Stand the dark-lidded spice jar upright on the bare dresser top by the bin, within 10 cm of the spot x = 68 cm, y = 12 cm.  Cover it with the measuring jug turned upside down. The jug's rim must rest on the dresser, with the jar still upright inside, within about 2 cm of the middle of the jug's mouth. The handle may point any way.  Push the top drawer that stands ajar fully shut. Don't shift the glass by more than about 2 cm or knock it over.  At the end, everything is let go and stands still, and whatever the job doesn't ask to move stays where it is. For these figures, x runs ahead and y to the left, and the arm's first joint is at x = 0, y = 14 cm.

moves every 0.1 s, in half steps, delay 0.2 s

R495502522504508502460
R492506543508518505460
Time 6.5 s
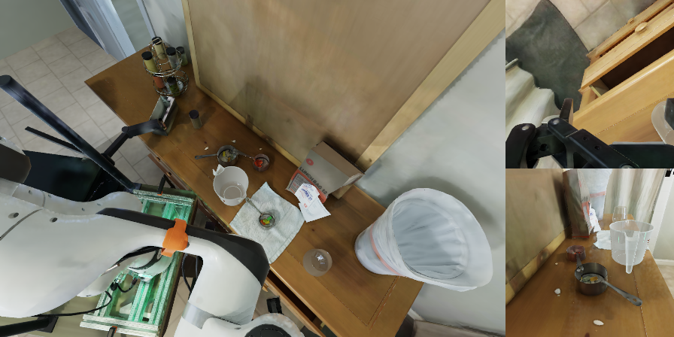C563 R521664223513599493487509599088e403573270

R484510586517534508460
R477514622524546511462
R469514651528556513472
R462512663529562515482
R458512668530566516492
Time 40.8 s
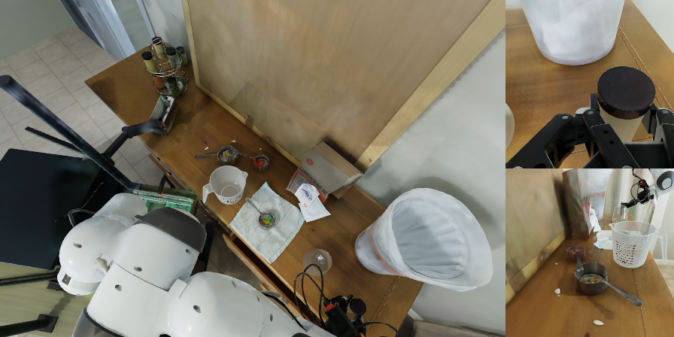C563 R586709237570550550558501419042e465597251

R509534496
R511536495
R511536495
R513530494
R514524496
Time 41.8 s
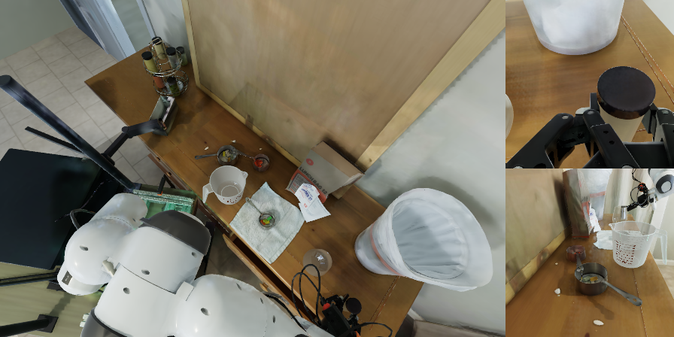C563 R585713237570551550558502418042e467599250

R514510496
R511508498
R506502498
hold
hold
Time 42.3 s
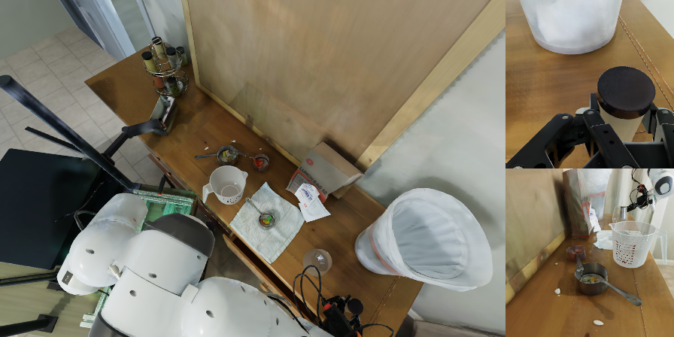C563 R587715237571550551558500419042e468601249

R497502502
R497502502
R497502502
R497502502
R497502502
R496502500
R496502500
R496502500
R496502500498500501528
R496502500498500501528
R496502500498500501528
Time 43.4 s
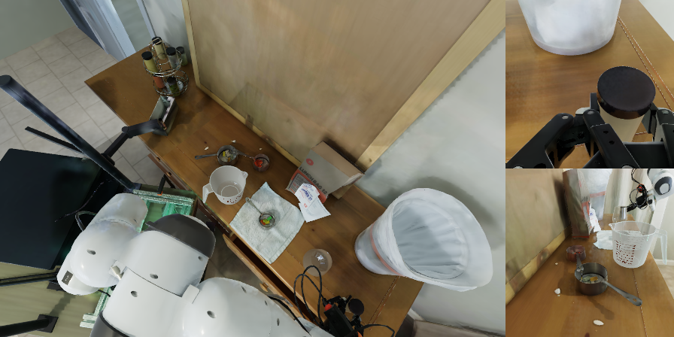C563 R587715237571550551558500419042e469601249

R497502499498500501521
R497500499498500501513
hold
hold
hold
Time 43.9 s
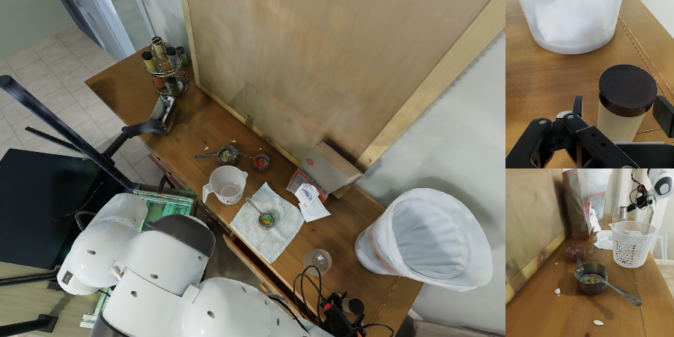C563 R587715237570550551558500419070e469601249

hold
hold
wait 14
R485488488502498499500
R469478477
R435456459506492498500
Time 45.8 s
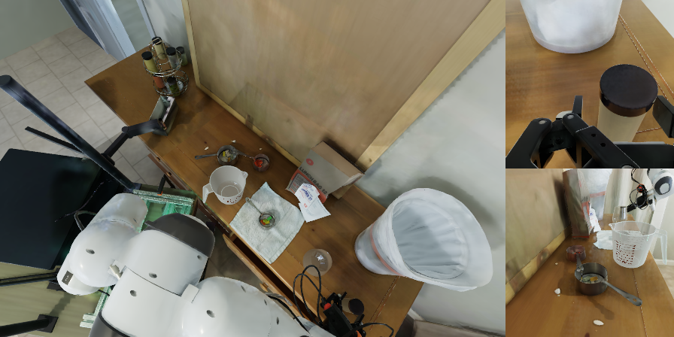C563 R587715237570551550559499419070e467600249

R406436447509486496500
R369434475518472495460
R346440509526462495460
R336460556529454498460
R337476584531448497470
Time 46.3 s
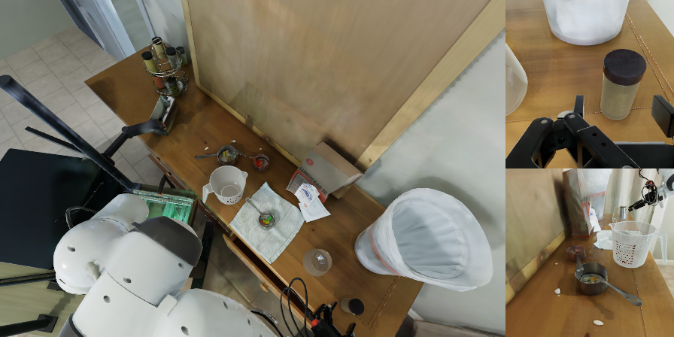C563 R571707231564548560568501427058e461596246

R341484600530446495480
R346488604530444495490
R348488601528446496500
R351484597528448496500
R352484596528450499500
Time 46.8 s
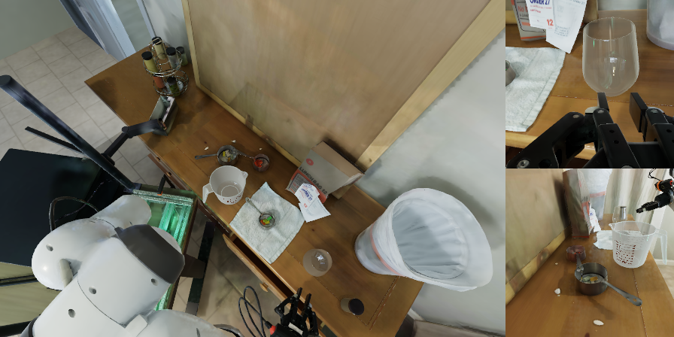C563 R541706249538536586589513456028e455592244

R354482595528452499500
R354482595527452501500
R356482598525454503500
R358482601524454504500
R360482605522454505500
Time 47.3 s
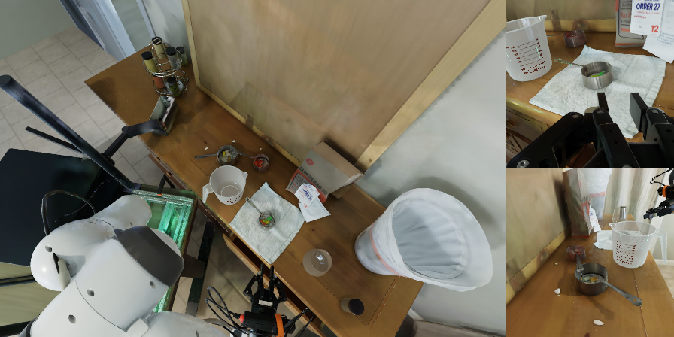C563 R512706268506522597597520489028e455592244

R362482606523454506500
R363480605522454508500
R370480601522458508500
R376480595520460506500
R400480574518468505500
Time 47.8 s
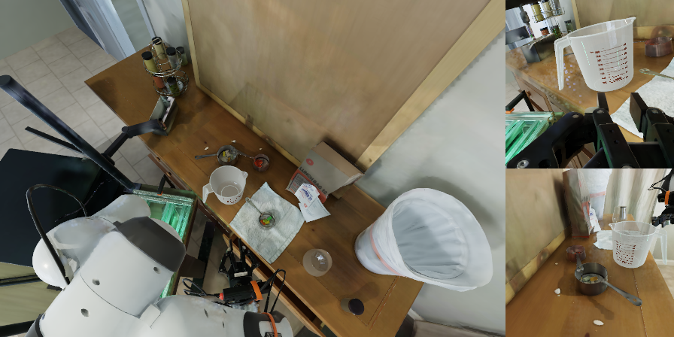C563 R485705288476509597594526521028e457592247

R421482558514474503500
R457484530510486501500
R483486511506494498500
R502486499
R508488495
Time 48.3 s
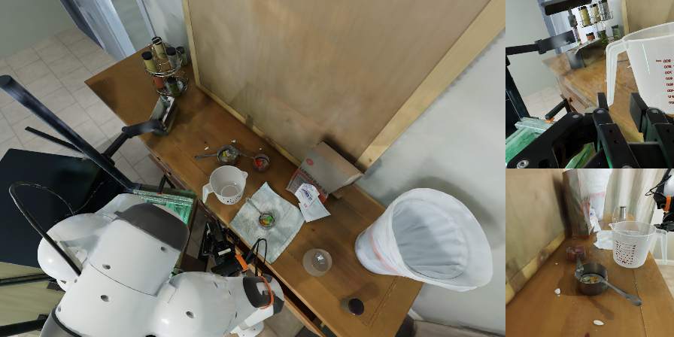C563 R469705300460501591588528539028e459592251

R508488495
R508488495
R507490496
R507490496
R505492497
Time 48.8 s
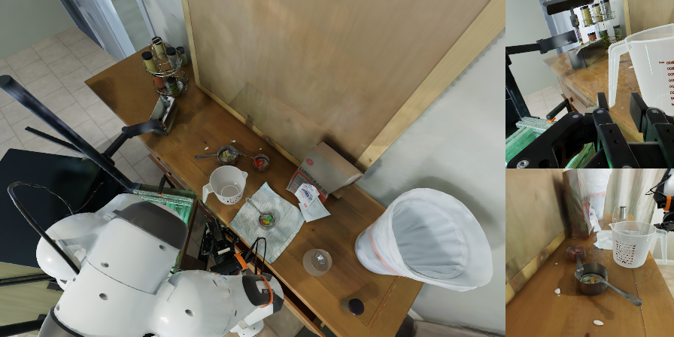C563 R469704300459502591588526539028e458591251

R504496495
R505498497
R505500497
R503502498
R503502498
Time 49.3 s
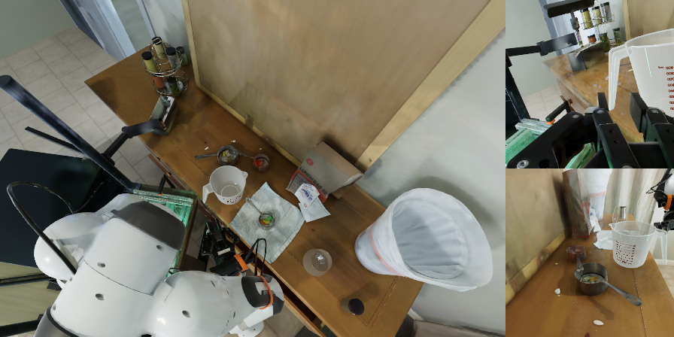C563 R470703299460501592589526538028e458591251

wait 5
R493512519
R485520536
R474532560501502502500
R466542584
R465546589
R460544597497504499500
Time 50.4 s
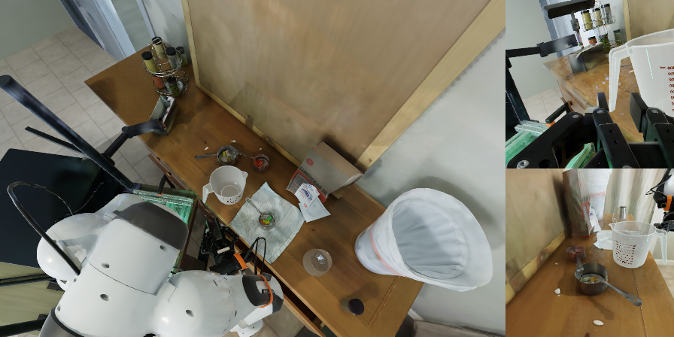C563 R468704303460499592589526539028e460592252

R461540594496506498500
R469532577496506498500
R469524570496504498500
R474518562494504499500
R476516558493504497500
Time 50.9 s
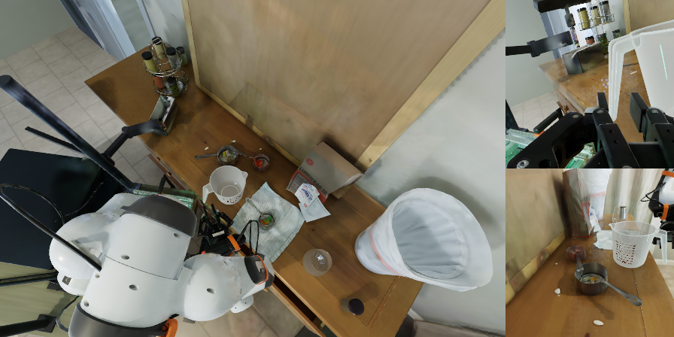C563 R462709317461497592589526538028e463594255

R476516551493502497500
R477514546493502497500
R480512539493502497500
R482512535493502497500
R483512532493502497500
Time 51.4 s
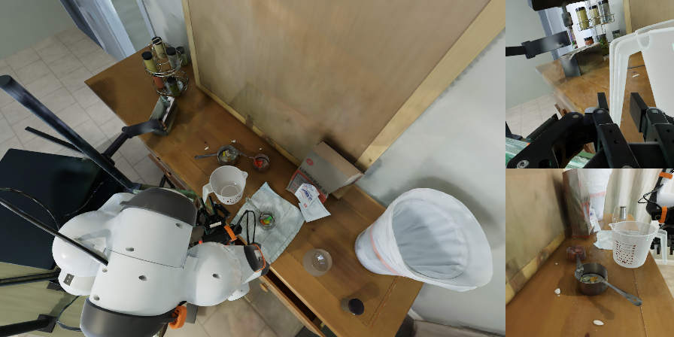C563 R460710324462497592589525538028e464594257

R482512531493502497500
R482512531493502497500
R482512528493502497500
R485512524492502498500
R486512519492502498500
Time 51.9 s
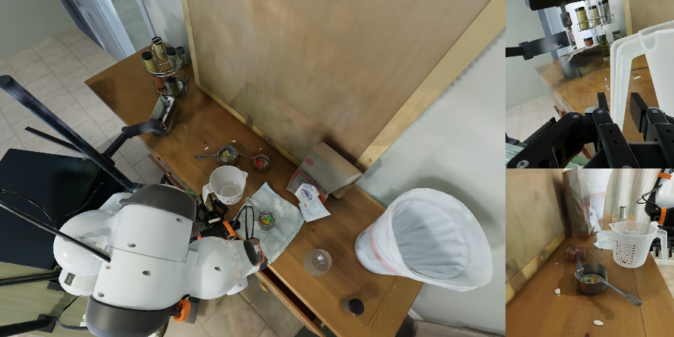C563 R459710328462497592589525538028e465594259

R488512515492502498500
R490510514493502497500
R490510514493502497500
R490510514493502497500
R489508512494502499500
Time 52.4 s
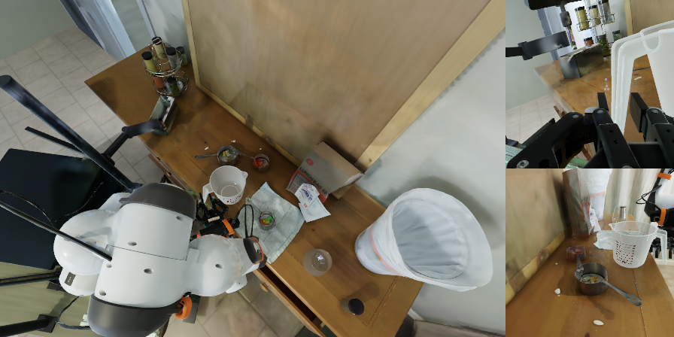C563 R458710329462497592589525537028e465594259

R493504507
R497500502
hold
R502496499
R502498499
